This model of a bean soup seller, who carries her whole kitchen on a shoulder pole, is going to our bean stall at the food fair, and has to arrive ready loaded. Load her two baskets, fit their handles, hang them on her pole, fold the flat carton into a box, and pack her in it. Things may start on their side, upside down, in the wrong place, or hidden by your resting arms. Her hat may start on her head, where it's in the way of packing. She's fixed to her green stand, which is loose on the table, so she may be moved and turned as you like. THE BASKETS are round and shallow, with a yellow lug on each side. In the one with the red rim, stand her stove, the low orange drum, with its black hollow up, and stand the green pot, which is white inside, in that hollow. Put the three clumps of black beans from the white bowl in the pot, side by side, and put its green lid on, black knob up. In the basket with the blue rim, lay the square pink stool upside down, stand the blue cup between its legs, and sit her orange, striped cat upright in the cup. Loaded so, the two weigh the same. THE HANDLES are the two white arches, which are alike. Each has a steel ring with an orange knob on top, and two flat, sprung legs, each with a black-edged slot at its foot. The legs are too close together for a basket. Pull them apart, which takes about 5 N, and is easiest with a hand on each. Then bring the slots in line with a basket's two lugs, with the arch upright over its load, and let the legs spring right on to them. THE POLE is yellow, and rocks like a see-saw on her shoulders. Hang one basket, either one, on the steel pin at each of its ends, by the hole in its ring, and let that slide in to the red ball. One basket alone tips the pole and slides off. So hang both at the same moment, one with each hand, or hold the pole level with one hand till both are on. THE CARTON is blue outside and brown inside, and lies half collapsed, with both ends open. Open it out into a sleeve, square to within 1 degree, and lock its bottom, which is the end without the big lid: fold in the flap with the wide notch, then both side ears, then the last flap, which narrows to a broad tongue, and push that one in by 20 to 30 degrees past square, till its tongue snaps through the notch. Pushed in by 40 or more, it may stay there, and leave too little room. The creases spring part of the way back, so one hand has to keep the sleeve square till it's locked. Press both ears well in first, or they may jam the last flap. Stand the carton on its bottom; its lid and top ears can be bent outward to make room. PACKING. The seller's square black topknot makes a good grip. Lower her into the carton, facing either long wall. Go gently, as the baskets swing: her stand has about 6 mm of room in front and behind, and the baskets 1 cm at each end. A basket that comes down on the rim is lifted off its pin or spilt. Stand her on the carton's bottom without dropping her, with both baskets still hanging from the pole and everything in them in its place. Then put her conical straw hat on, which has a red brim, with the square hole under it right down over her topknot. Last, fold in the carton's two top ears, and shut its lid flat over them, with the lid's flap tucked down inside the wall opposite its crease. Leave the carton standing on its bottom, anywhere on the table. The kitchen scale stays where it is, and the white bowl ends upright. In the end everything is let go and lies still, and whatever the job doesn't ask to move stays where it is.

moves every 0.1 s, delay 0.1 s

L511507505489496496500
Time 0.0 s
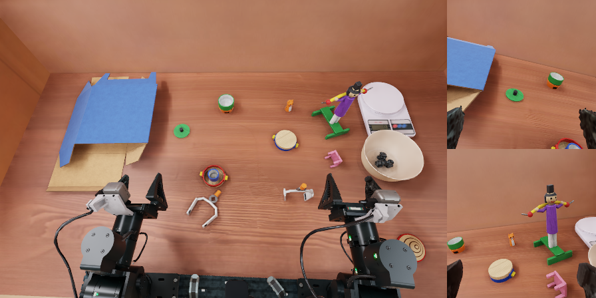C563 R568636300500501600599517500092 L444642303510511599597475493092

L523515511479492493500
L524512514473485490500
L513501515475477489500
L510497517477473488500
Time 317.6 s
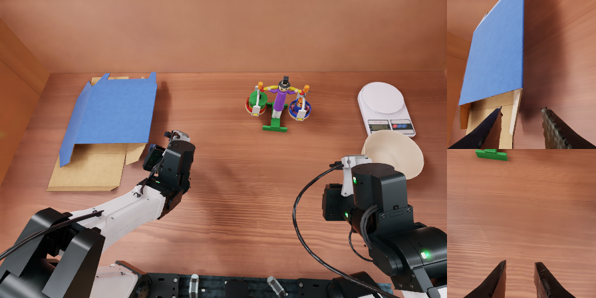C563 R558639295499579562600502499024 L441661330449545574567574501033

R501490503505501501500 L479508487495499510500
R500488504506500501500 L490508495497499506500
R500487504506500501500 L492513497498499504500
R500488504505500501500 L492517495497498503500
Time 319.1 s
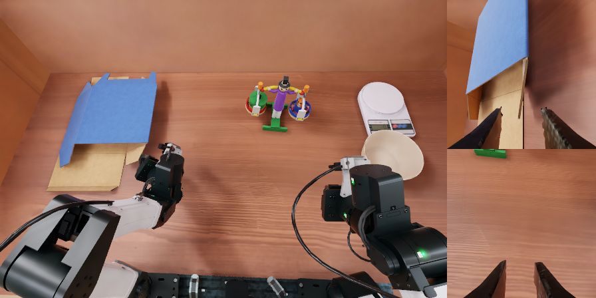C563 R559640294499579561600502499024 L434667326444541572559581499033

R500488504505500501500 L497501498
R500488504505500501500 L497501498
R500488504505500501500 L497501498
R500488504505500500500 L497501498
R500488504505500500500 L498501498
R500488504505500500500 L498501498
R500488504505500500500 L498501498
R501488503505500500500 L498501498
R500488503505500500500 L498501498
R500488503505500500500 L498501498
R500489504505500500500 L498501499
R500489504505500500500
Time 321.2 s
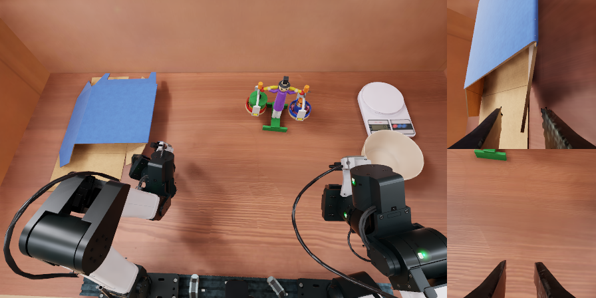C563 R558639295499578562600502499024 L424673330438540567555583502033

R500490503504500500500 L492507532501505499491
R501490503504500500500 L494507528501505499491
R500490503504500500500 L499503523501505498487
R500490503504500500500 L502500519502505498491
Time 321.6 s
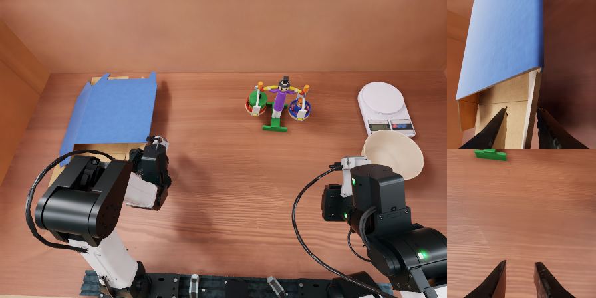C563 R558639295499578562600502499024 L419677336437540567555584501022

R500490503504500500500 L503498519503505498495
R500490503504500500500 L502500519502504498500
R500490503504500500500 L502500518502504498500
R500491502503500500500 L502498517503503498500
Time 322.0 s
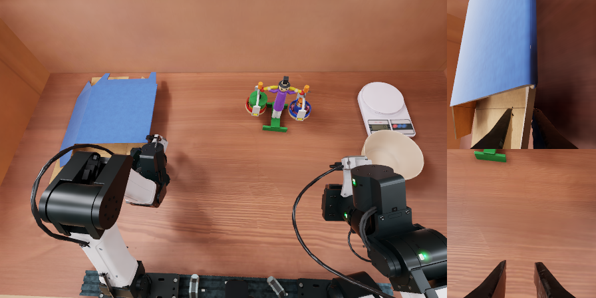C563 R559639295499578563600502499024 L418678338438541567555583500016

R500493502 L504497515503503498500
R500494502 L504495514503503498500
R499494502 L505494513503503498500
R499494502 L505494513503503498500
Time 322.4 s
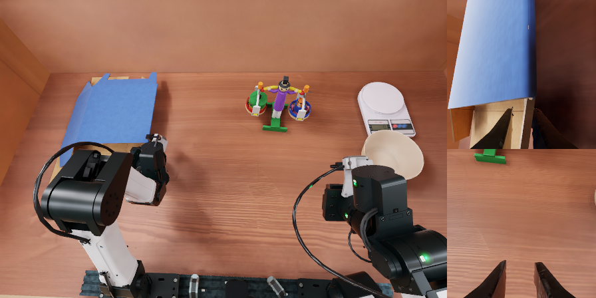C563 R559639295500577564600502498024 L418679339438541567555583500016

R499494502 L505494513503503499500
R500494502 L505494513503503499500
R500494502 L505495512503503498500
R499494502 L505495513503503498500
R499494502 L505495513503503498500
R500494502 L504494512503503498500
R500494502 L505495512503503498500
R500494502 L505495512503503498500
R499495502 L505495512503503498500
R500495502 L505495512503503498500
R500495502 L505495512503503498500
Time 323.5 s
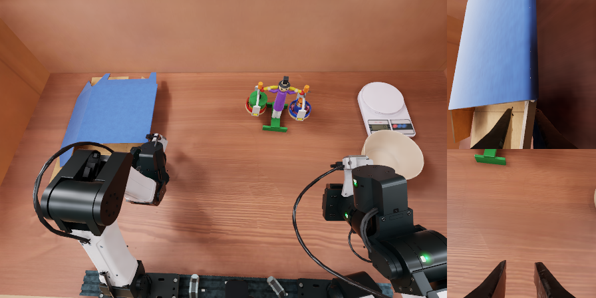C563 R559638295500577564600502498024 L418679340439541568555584500016

R500495501 L504495510503502499500
R500495501 L503497506
R500495502 L502499503
R500495502 L501500502
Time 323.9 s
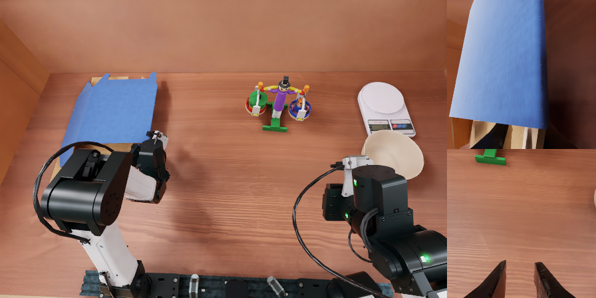C563 R559638295500577564600502498024 L419678342440540569556583501016

R500495501 L501499502
R499495501 L501499502
R500495501 L501499502
R500496502 L501499502
R500495502 L501499502
R500496501 L501499502
R500495501 L501499502
R500496501
R500496501
R500496501
R500496501
R500496501 L503500501500501500493
R500496501 L505501501500501500493
R500497501 L504501500500501500487
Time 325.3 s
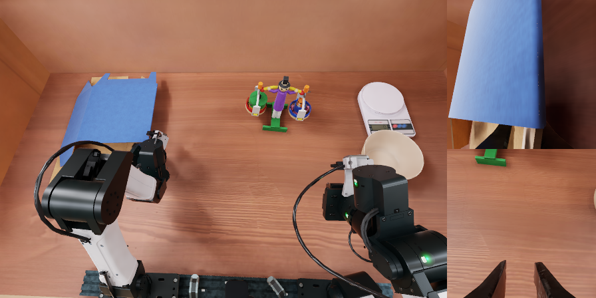C563 R559638295499576565600502499024 L419678342441540570556583500011

L502500500500500500490
L502500500
hold
hold
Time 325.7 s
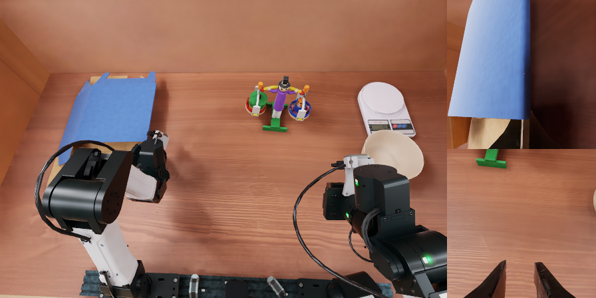C563 R559637295499576565600502499024 L419678342441540570556583500002

L502500500
L502500500
L502496489501503493498
L502492479501506486498
L503489470501508479498
L505490468501510475498
L508495469500512473498
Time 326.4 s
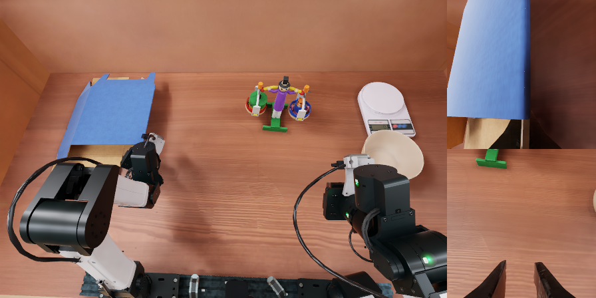C563 R559637295499576565600502499024 L419675338446545571562578498002

L511499469500513472498
L513501471499514472498
L515502472498514471498
L517502473498515471498
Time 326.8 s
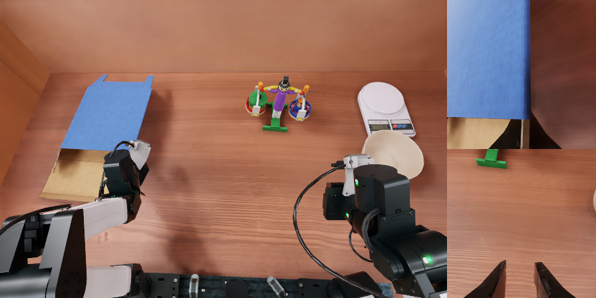C563 R559637295499576565600502499024 L416671328465557574579560491002

L519504473498516471498
L521505473497517471498
L522505475496517471498
L522502478496518472498
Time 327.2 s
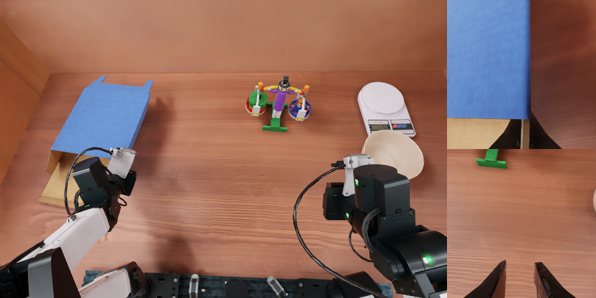C563 R559637295499576565600502499024 L415671320487567573591538481002

L520496483498518473498
L522497482498519473498
L524498481498519474498
R499504500500488500500 L531499473499523481498
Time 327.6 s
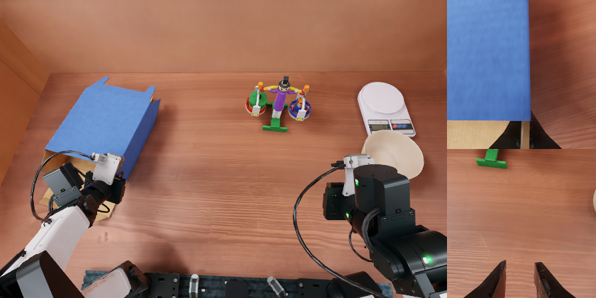C563 R559637295499576565600502499024 L415671314512573567595512470002

R497509499501476500500 L537499464502527488498
R493513498500465500500 L540498459504530494498
R487520494499457499500 L538497459506530497498
R482522493499452500500 L537497462507530499498
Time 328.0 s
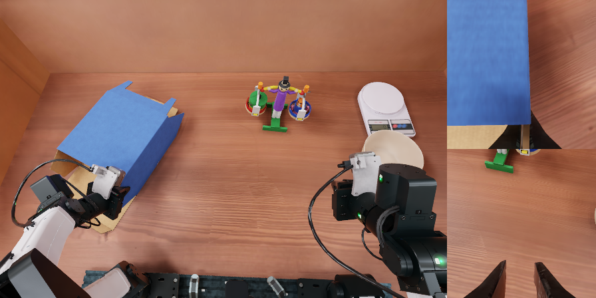C563 R561636296489574567599501514024 L423671302536574557586497449002

R479525492498450501500 L536497465508529500498
R478524490499449501492 L541498468508530500498
R479518491502449502492 L545498470508529500498
R482510494505450503488 L547498475508528500498
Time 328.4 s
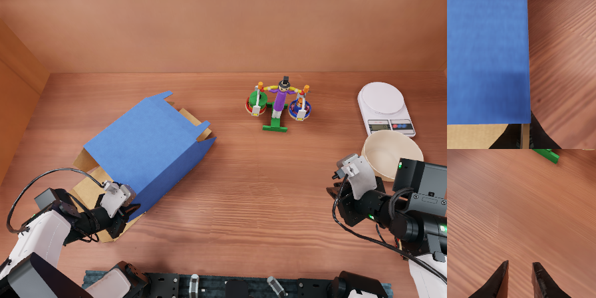C563 R559643295463578551584504554018 L432671291552574544568495427002

R485504498508451503491 L549498478507528499498
R487504499510452504489 L545499482505527497498
R488506499510453504494 L542500483503526496498
R490515500510464503500 L540500487502525495498
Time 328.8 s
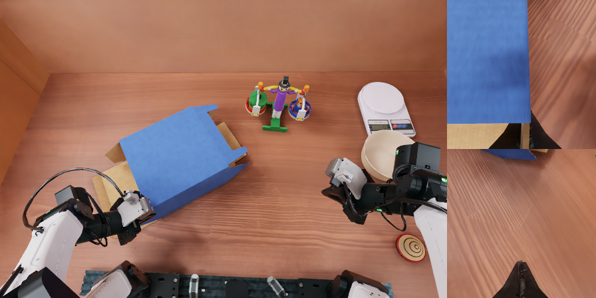C563 R555647295442577526550508586000 L444671286561574530543501410002

R493523500510475503500 L539500489500524495498
R494518497506485503500 L538498494500523494498
R493513493501492504500 L536498500500522495498
R493508492499496504500 L536499504499522495498
